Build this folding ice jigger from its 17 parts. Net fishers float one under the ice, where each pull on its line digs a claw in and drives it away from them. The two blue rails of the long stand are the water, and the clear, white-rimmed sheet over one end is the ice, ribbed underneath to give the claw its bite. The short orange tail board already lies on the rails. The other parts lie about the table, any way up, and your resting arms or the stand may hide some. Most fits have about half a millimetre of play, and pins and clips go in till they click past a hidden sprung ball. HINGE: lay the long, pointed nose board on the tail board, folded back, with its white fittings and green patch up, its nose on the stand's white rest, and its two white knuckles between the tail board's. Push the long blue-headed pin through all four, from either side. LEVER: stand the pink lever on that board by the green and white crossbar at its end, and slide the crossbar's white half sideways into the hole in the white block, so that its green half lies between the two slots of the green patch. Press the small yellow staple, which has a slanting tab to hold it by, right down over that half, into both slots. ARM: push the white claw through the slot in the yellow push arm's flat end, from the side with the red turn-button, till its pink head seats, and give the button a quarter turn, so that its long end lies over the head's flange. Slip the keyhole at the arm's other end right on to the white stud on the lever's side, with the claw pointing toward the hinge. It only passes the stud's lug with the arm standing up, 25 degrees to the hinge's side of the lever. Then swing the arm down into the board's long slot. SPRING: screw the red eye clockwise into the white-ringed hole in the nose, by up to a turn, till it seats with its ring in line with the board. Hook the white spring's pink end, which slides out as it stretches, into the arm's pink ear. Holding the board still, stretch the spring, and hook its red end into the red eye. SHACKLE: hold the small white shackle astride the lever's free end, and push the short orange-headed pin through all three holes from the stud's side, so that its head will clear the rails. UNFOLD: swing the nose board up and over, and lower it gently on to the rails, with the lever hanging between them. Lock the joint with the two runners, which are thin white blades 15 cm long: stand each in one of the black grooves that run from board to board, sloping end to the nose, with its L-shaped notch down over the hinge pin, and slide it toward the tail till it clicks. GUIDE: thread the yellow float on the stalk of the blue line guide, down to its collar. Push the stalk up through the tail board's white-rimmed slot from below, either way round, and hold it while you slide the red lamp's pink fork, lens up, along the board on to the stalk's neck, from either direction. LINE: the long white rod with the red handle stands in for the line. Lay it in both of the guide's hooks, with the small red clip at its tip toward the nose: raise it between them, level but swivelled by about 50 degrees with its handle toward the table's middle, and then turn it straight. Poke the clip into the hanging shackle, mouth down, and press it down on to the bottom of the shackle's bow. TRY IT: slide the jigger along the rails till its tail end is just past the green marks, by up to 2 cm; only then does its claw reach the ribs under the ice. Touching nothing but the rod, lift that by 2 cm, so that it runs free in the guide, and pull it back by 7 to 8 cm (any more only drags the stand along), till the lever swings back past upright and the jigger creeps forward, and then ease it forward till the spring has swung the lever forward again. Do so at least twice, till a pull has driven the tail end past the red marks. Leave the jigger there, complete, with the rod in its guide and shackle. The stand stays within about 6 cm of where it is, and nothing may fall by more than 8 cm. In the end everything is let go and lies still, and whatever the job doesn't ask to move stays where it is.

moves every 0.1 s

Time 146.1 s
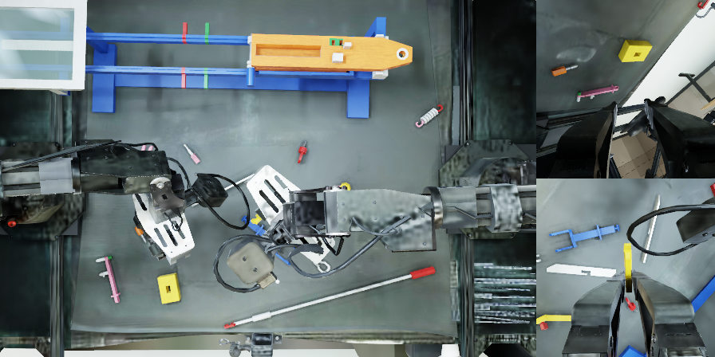C588 R500667241464593491437483576005 L451683222482579441555458428026

hold
hold
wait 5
L495502497502507496500
L490505494503514493500
L486506491505519491500
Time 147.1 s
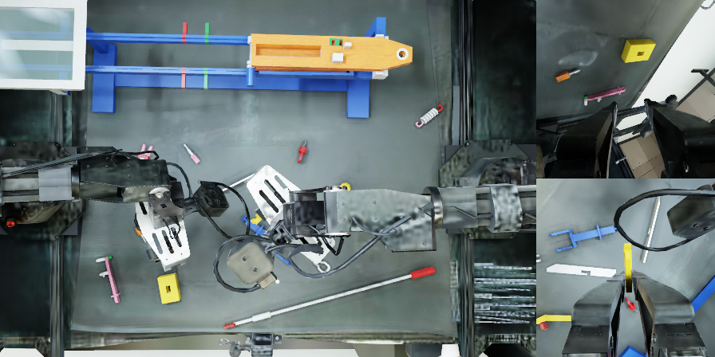C588 R500667241464593491437483576005 L450685221480581445543457421026

L483507491505519491500
L483507492505519492500
L483507494505519492500
L483507494505520492500
L483507494504520491500
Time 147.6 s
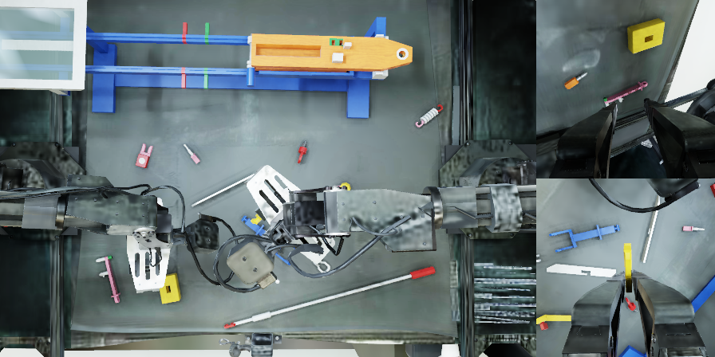C588 R500667241464593491437483576005 L444687217477588458510460409026

L483508493504520492500
L483508493504519492500
L484508494504520492500
L484507495504520492500
L484508494504520492500
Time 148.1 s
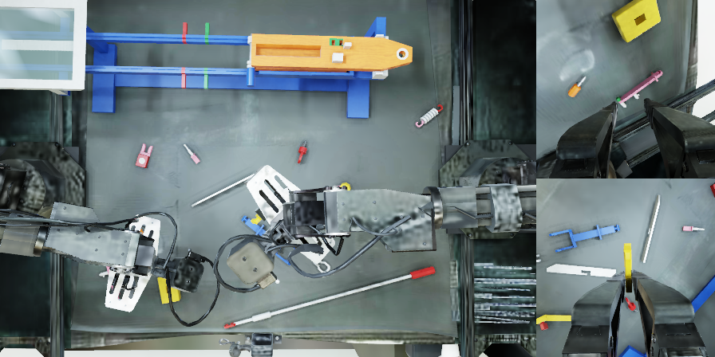C588 R500667241464593491437483576005 L438690213477593471476466409026

L484508494503520492500
L484508495503520492500
L484508495504520492500
L484508495504520492500
L484508494503520492500
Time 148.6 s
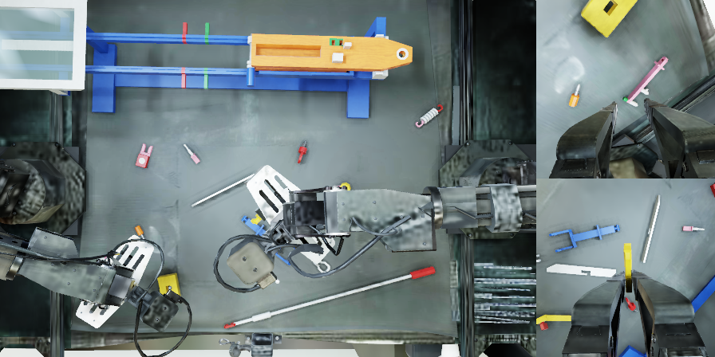C588 R500667241464593491437483576005 L432693209482597482445475421026

L485509495503520493500
L485508495503520493500
L485508495504521493500
L485508495503521492500
L485509495503521492500
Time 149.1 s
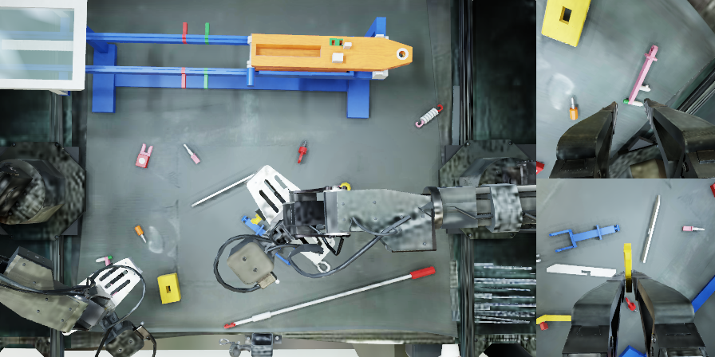C588 R500667241464593491437483576005 L426696206489599491420486442026

L486508495503520492500
L486508495504520493500
L486509496504521493500
L489511498503515495500
L493512500502509497500
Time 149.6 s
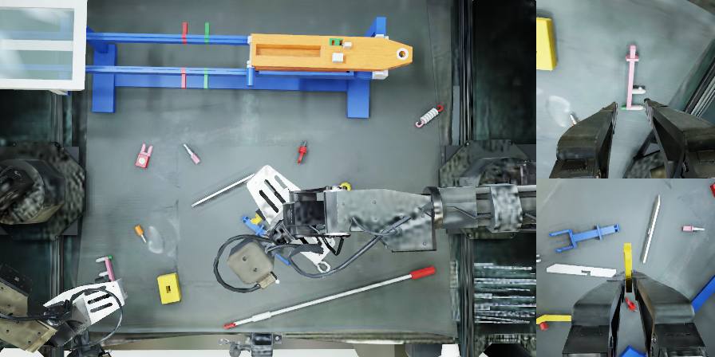C588 R500667241464593491437483576005 L420699202498600497406497467026

L497513501501505498500
L497513502501504499500
L497512502501504499500
L496511502502503499500
L496511502502503499500
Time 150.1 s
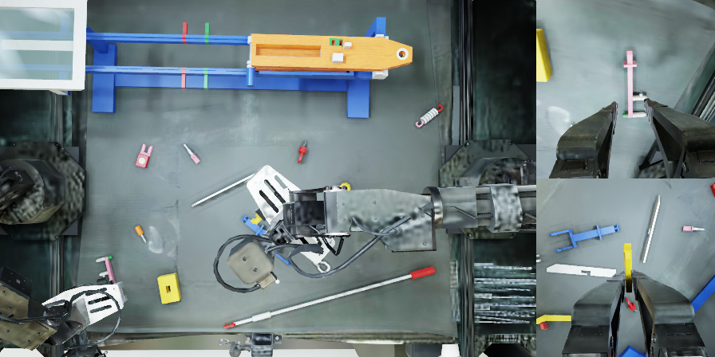C588 R500667241464593491437483576005 L420702201500600497404499474026

L496509503502502499500
L498507503
L498505504
L498504504
L498504504
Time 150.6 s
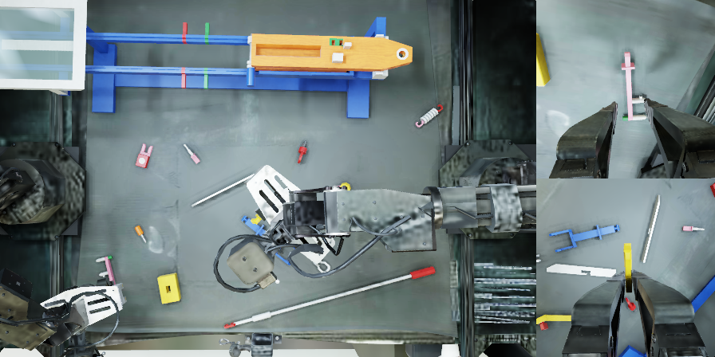C588 R500667241464593491437483576005 L419704201501600498403500476026

L498504504
L499503503
hold
hold
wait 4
L500507500
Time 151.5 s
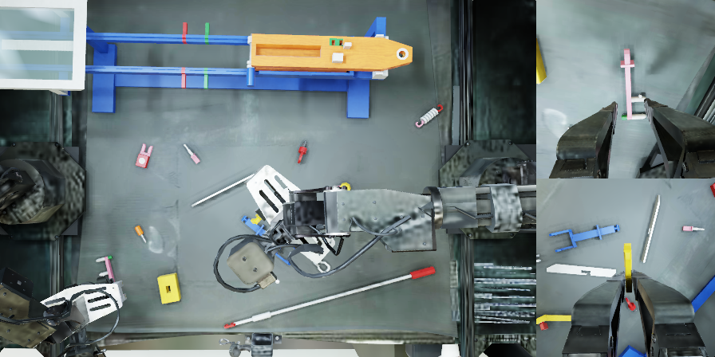C588 R500667241464593491437483576005 L419705202501600499403500475026

L500513500
L500516500500501500500
L501514500
L501512501
L500510501
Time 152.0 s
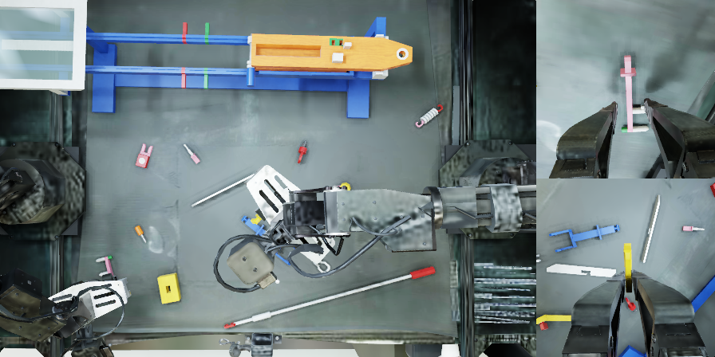C588 R500667241464593491437483576005 L419710202501600499403500475026

L500509500
L501506500
L500506500
L500507500
L500505501
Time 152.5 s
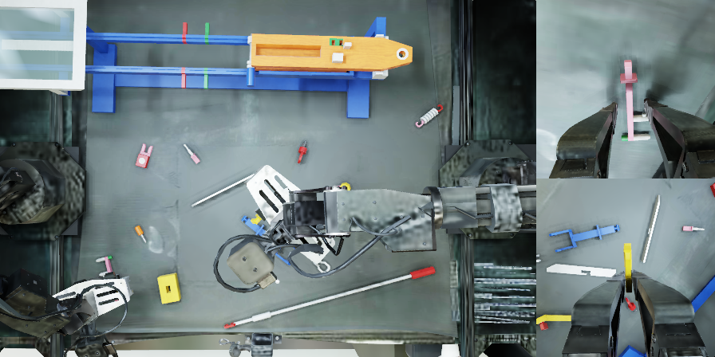C588 R500667241464593491437483576005 L419714202501600499403500475026

L500503501
hold
hold
hold
L501500501499501500474
L501500500499501500474
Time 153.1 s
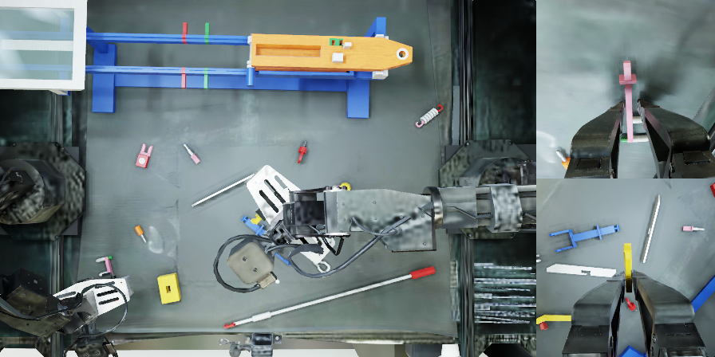C588 R500667241464593491437483576005 L419714202500600498403500475009

L501500500500501500488
hold
hold
hold
hold
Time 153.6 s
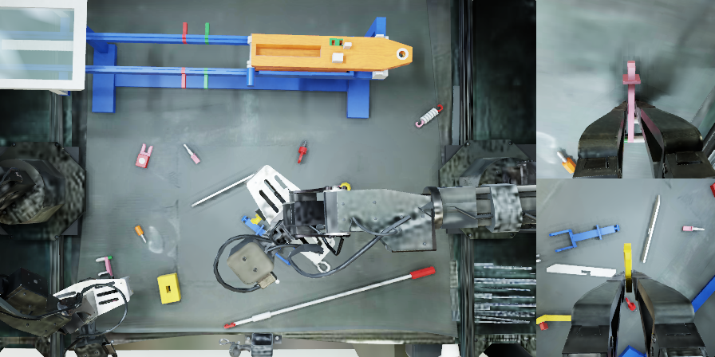C588 R500667241464593491437483576005 L419714202500600498403500476005

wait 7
R505499504503502497497 L503485503499499500496
R511498508507505493497 L506470504
R513496512509506491497 L507461504498498500496
R513496509510506491497 L513462507495495500496
R514496509511506492497 L520466511492493500496
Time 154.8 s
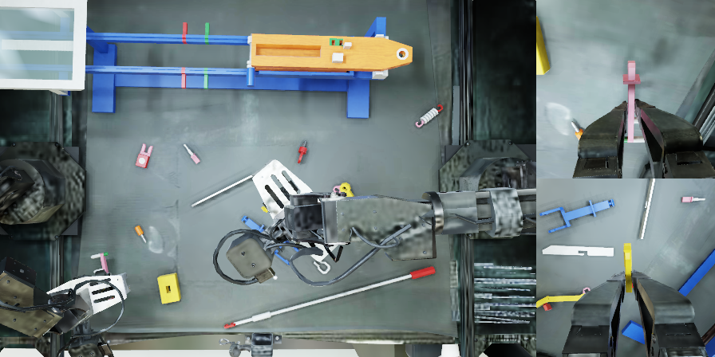C588 R505666246474596504442481579005 L421703206500600497403499474005

R513496510512506493497 L525468515491491501496
R513496510512506494497 L526470516490491500496
R513495510513506495497 L527471517490491500496
R513495511513506495497 L527472517490491499496
R513495510513505496497 L528472517490490499496
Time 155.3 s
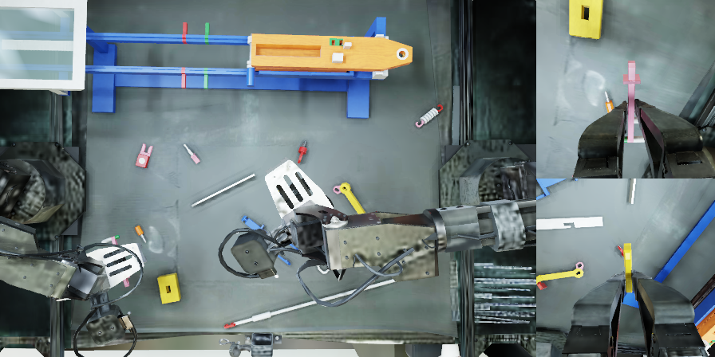C588 R511664251484596523448472581005 L432693216500599485407494463005

R514494511514506496497 L528472517490491498496
R514495511514506497497 L528472518490491498496
R515495511514505498497 L529473519490491497496
R516497513515505498497 L529473519490490497496
R517496513515505499497 L530473519490490496496
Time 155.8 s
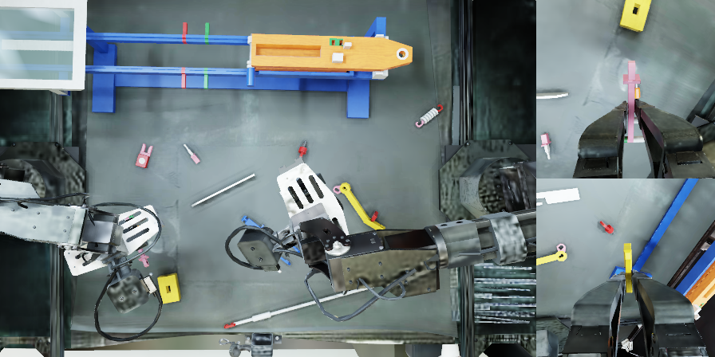C588 R516663256490590543454457578005 L444683227506596473413491451005

R517494513515505500497 L530473519490491496496
R517493512516505501497 L531474519490491495496
R517492513516504502497 L531474520490491495496
R517492513516503503497 L531474520490491495496
R517493513516503504497 L532474521491491494496
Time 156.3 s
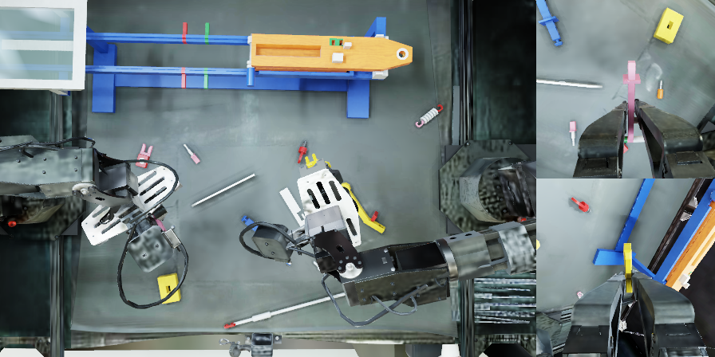C588 R523661261492578562462440571005 L455674238515591462420489441005

R516493513516503504497 L532474521491490494496
R516493512516503504497 L532474522491490493496
R516493513516502505497 L532475522491491493496
R515492513515501506497 L533475522491491492496
R515493512515501507497 L533474522492491491496
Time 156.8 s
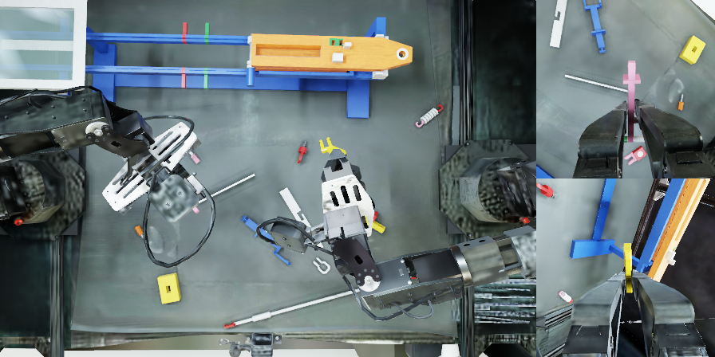C588 R528659266490563577470424558005 L468667249528585456429488431005

R515493512516501507497 L533475523492490491496
R515492512516500507497 L533474523493491491496
R514492512515499508497 L533475523493490490496
R514492512515498509497 L533475524493490490496
R514492512515498509497 L534475524494490490496
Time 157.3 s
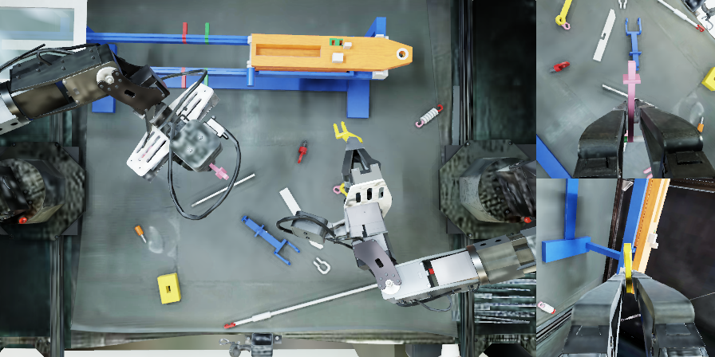C588 R534657271484545588481411542005 L480660261544577454439488422005

R513493511514497509497 L534474525494490489496
R513494511514497509497 L534475525494490489496
R513494511514497510497 L534474526495489488496
R512493510514496510497 L533475526496489488496
R512493510513496510497 L534474526496489488496
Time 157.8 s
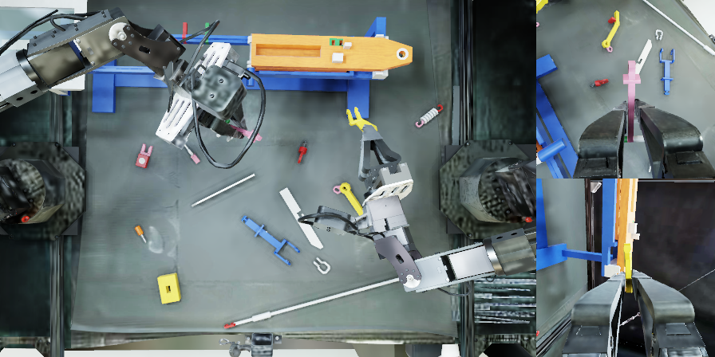C588 R539655275476527593494404526005 L494654273560568457450490414005

R512492510513495510497 L534475526496489488496
R508494506509496507497 L534474526496489488496
R504496502506497503497 L533475527497488488496
R501497500504498501497 L533474526497488487496
R501498500503499501497 L532474526497488487496
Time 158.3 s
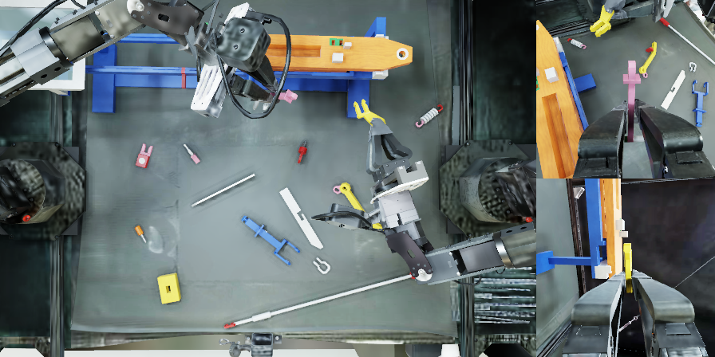C588 R541654277471518594500402519005 L507650286575557467464493407005

R502498500503499501497 L533475527498488487496
R501499500503499501497 L532475527498488488496
L532475526499488487496
L532475527499488487496
L530476526499489488496
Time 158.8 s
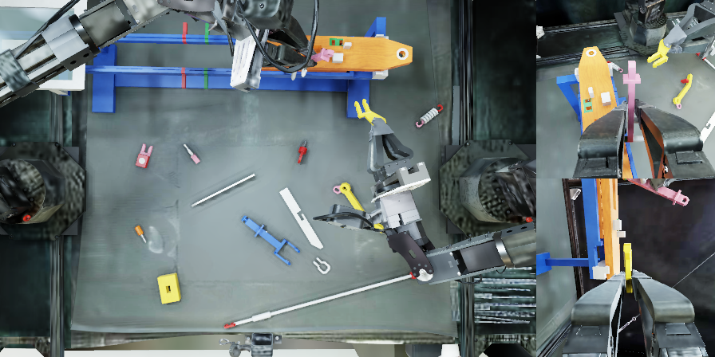C588 R541654277470516594501401517005 L520647299587545481481495402005

L529477524500489488496
L526478523501490488496
L524479518501492489496
L520478513501493490496
L514479506501496492496
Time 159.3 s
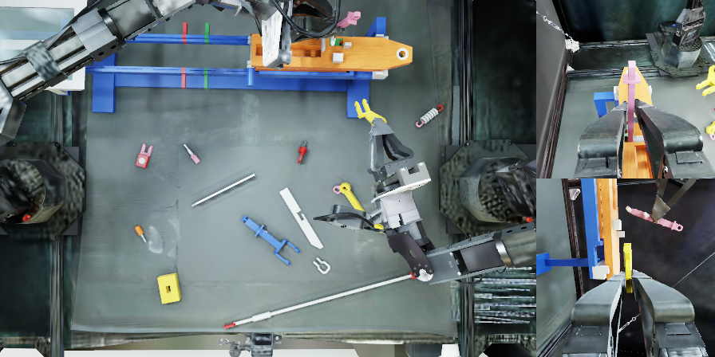C588 R541653277470516594501401517005 L529646310593537494494497400005

L512481502501497493496
L511483500501498493496
L511484500501498494496
L510484497500499494496
L509482495501499494496
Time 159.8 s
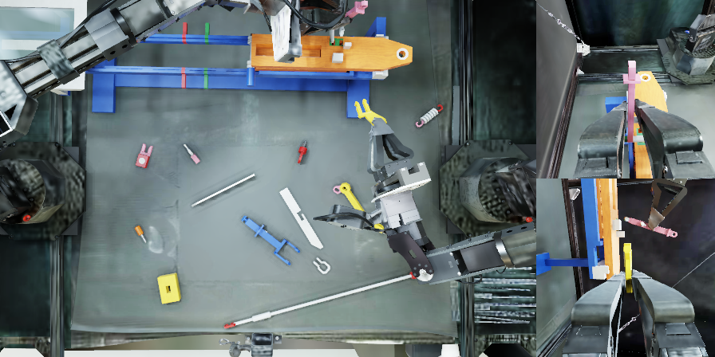C588 R541653277470516594501401517005 L532647314594533500500498400005

L507483494501500495496
L505486492501501496496
L503487491500501496496
L503485491500501496496
L502485490500502497496
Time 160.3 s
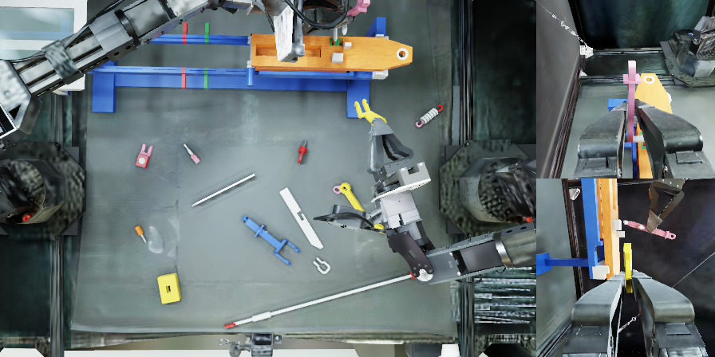C588 R541654277470516594501401517005 L533648315595531501501499400005

L502486490500502497496
L502485490500501497496
L502486490500501497496
L502485490500502497496
L501485492500502497496
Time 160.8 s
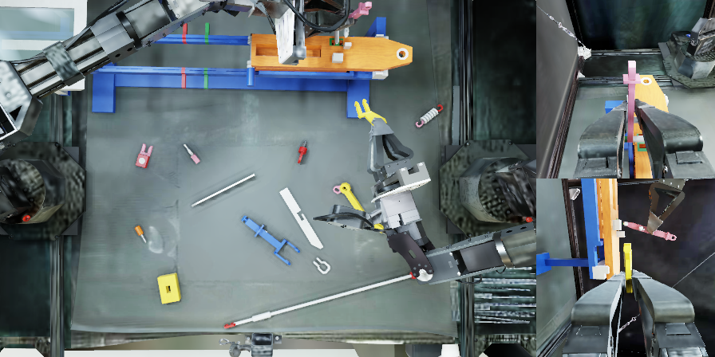C588 R541654277470516594501401517005 L534648314595531500501498400005

L500488494
L500488497
L500491499
L500494500
L500497500
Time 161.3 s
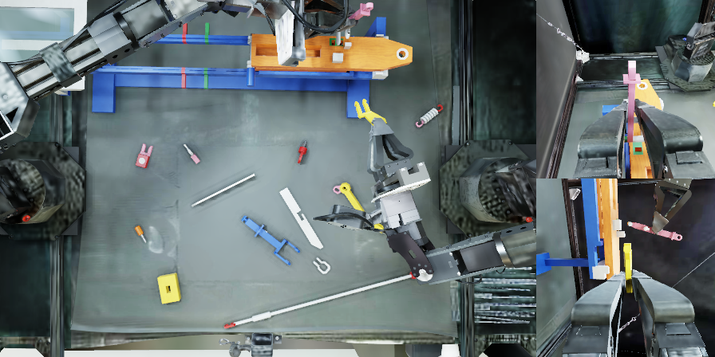C588 R541654277470516594501401517005 L534645312596529499500498400005

L500496501
L500498501
hold
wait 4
L500504499
L501508499
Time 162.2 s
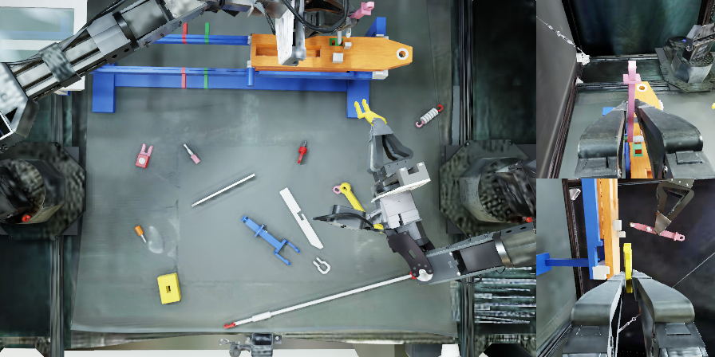C588 R541654277470516594501401517005 L534644312596528499499499400005

L501512498498500500496
L500515498
L500519497497500502496
L500520497498500502496
L501520497498501502496
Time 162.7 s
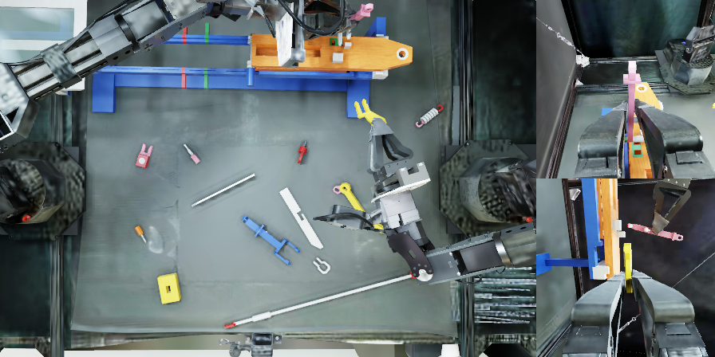C588 R541654277470516594501401517005 L534645312597526499499499400005

L501518497498501502496
L500516498498500503496
L500517499498500503496
L500517499498500503496
L500518499498500503496
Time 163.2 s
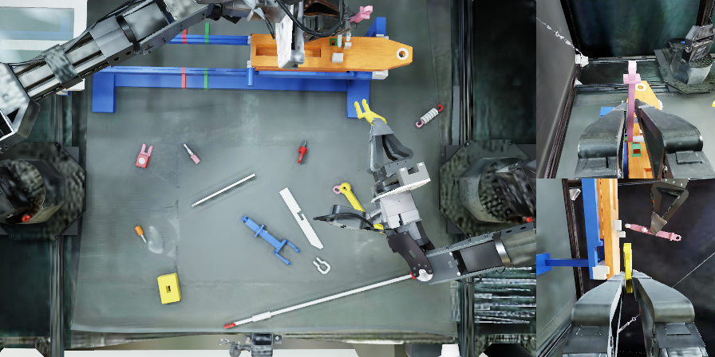C588 R541654277470516594501401517005 L534646312597526499499498400005

L501514499498500503496
L501509499
L500503500
hold
hold
hold
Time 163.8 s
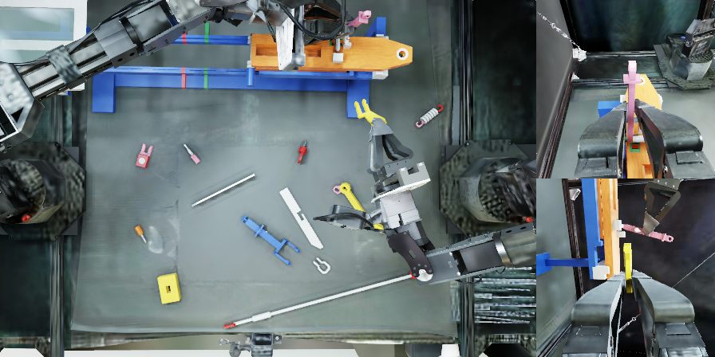C588 R541654277470516594501401517005 L534650311596528498499497400005

hold
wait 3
L500500498
L500501498
L500500496
L500499494
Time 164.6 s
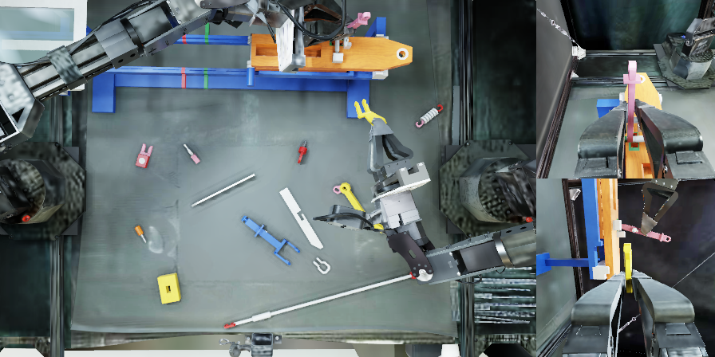C588 R541654277470516594501401517005 L534650311596529498500496400005

L501496492
L500498491
L500499488
L501498487
L501498486
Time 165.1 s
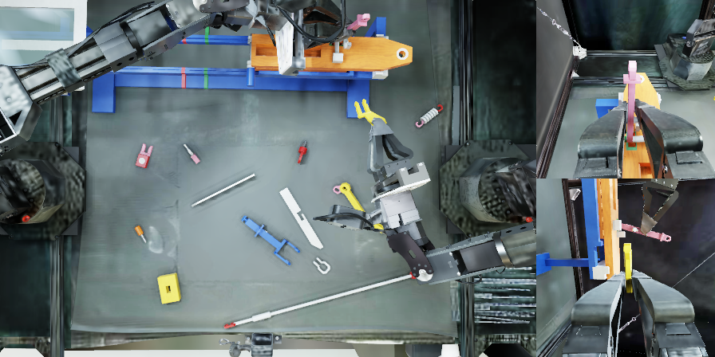C588 R541654277470516594501401517005 L534650310596529500501495400005

L501498487500502500496
L501497484
L501499485
L501498486
L501498488
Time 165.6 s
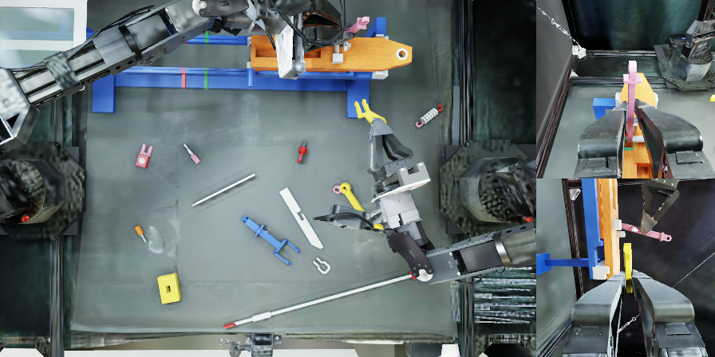C588 R541654277470516594501401517005 L534650309596528500502495400005

L502499487501503500496
L502499487501503500496
L502499486501504500496
L502497487501503500496
L502499487
L502499488
L502498488500503500496
L502498488
L502498491
L501499494
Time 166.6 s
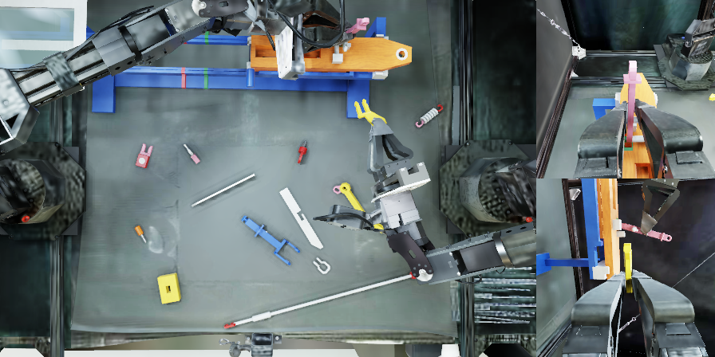C588 R541654277470516594501401517005 L534650309596528500501496400005

L501499497500502500496
L501500500
L501499502
hold
hold
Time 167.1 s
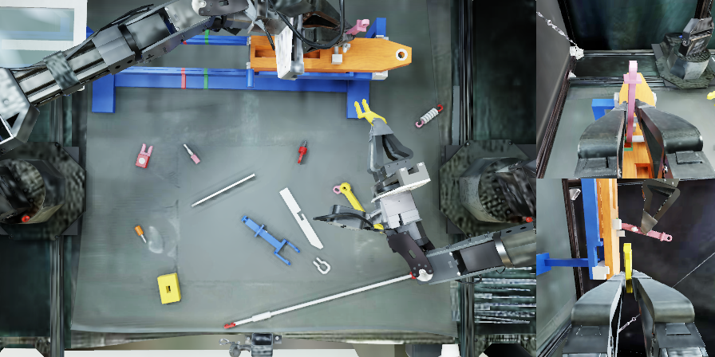C588 R541654277470516594501401517005 L534650309596529498499496400005

hold
hold
hold
L501499502
L500499502
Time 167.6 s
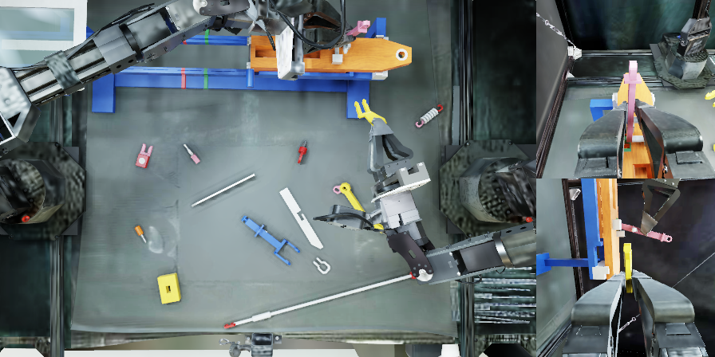C588 R541654277470516594501401517005 L534650308596529497499495400005

L500500503
L500499501
L500499500
hold
hold
hold
hold
hold
L500501498
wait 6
L500500497
L499501496
L500500493
L500499492
L500500490
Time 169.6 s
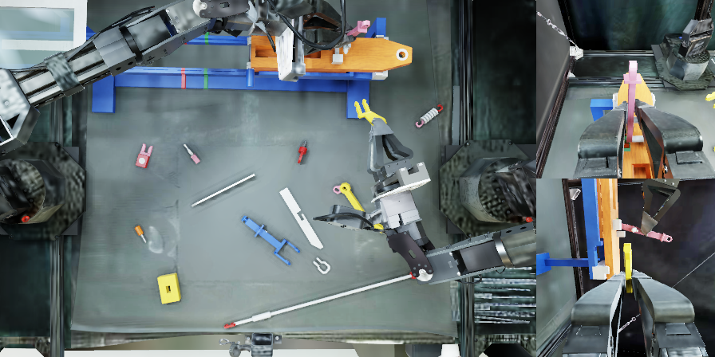C588 R541654277470516594501401517005 L534650308596529499500495400005

L500500489
L500499489
L500500489
L500499488
L501500486
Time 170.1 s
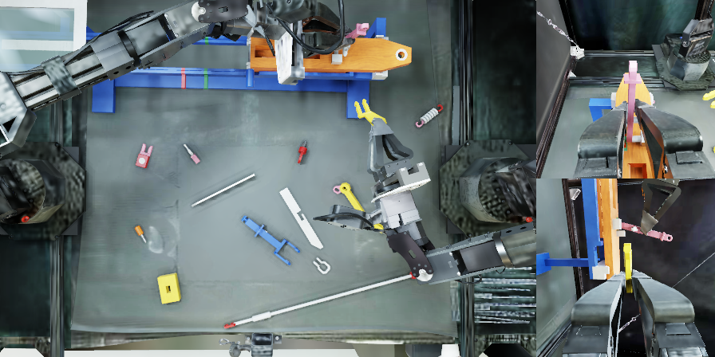C588 R541654277470516594501401517005 L534650307596528500501496400005

L501500486
L502500486500503501496
L502500486500503501496
L502499486499503500496
L502500487499503500496
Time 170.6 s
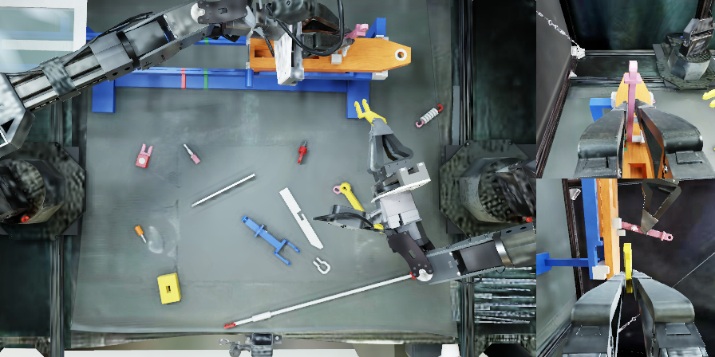C588 R541654277470516594501401517005 L533650307596529500502496400005

L502501488499503500496
L502500488499503500496
L502500488499503500496
L502500487499503500496
L502501488
L502501490
L502499494
L501500497500502500496
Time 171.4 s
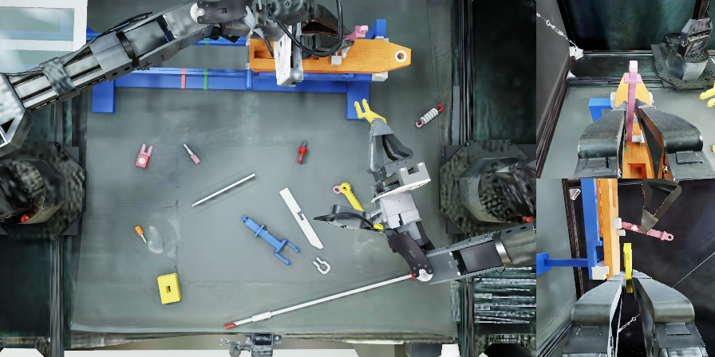C588 R541654277470516594501401517005 L533650307596528499500496400005

L501499501
L501500503
L502499502
L502499502
L501501503
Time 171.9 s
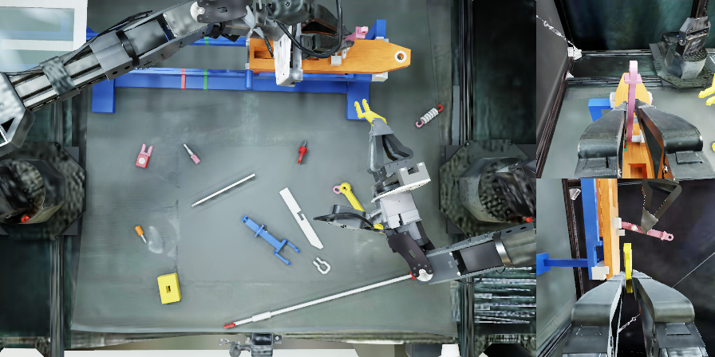C588 R541654277470516594501401517005 L533650306596529498499497400005

L501499503
L501499503
L501500503
L501499502
L500500503
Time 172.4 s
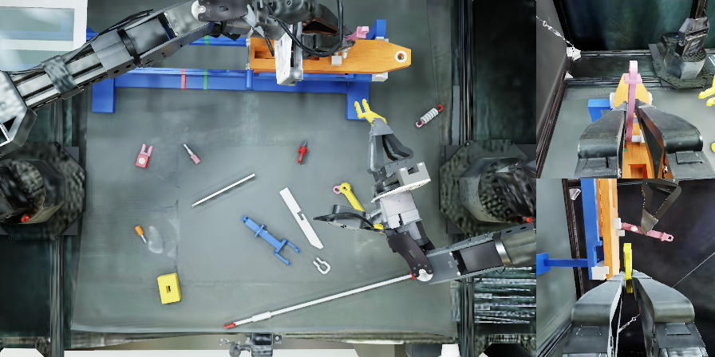C588 R541654277470516594501401517005 L534650306596529497498496400005

L500500502
L500500502
L499500503
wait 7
L503499501501500506496
L505500501501500511496
L506500500503501510496
L504499498504501505496
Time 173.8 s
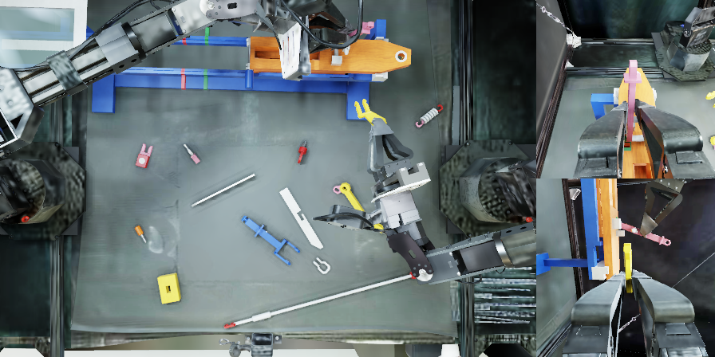C588 R541654277470516594501401517005 L535651308592538498500495400005

L502498497503501502496
L502497496
L502497496
L502498497
L502498496
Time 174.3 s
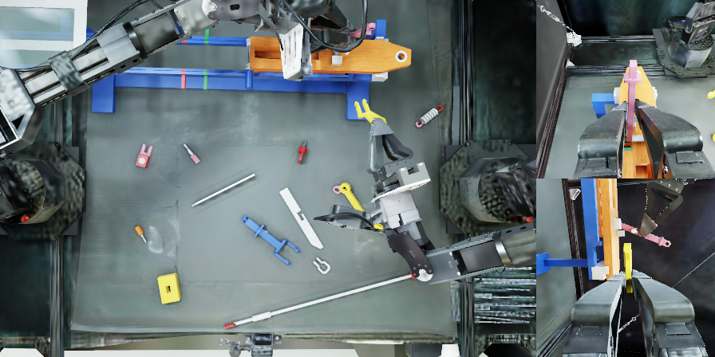C588 R541654277470516594501401517005 L535651308592539499500497400005

L501498497
L501498498
L501498497
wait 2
L500498499
hold
L500499500500500500520
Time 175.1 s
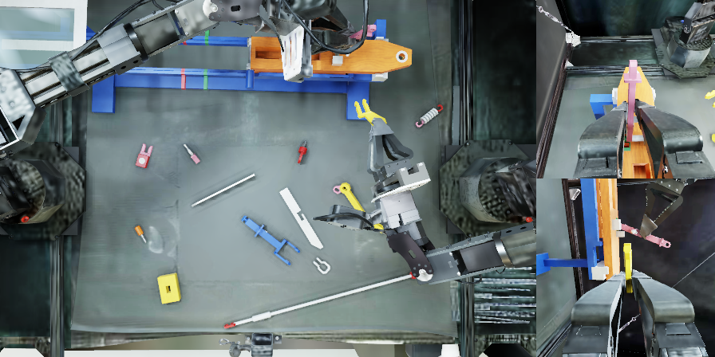C588 R541654277470516594501401517005 L535651307592539498499497400007

L500499499500500499520
L500500501500500499514
L498501503
L497502504
L498502503
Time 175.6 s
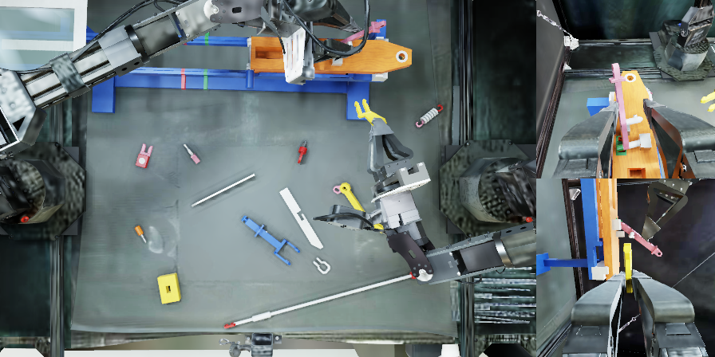C588 R541654277470516594501401517005 L536650306592538497499497400024

L498502503
L498503502
L498502502
hold
L499500502
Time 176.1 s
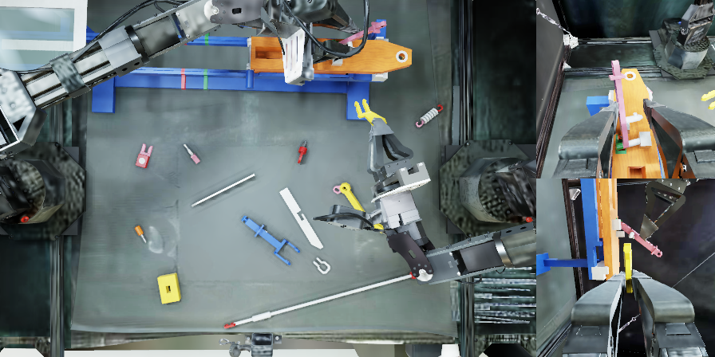C588 R541654277470516594501401517005 L536651306592539497498497400024

L499499503
L499500502
L499499502
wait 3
L500498501
hold
hold
L500497499
hold
R499497497497504503497 L486494502499500500500
R498495495495508507497 L472488505497499500500
